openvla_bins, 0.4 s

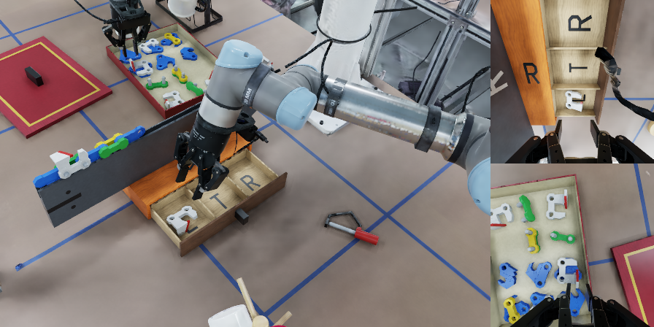R -333 -327 1368, -7 66 75, -88 31 -35, 30. L -118 49 998, -36 79 49, 66 59 -46, 55. Camera 904, 7 -66 -75

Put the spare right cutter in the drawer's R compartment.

137 128 134 129 130 129 181 128 128 128 128 128 128 162
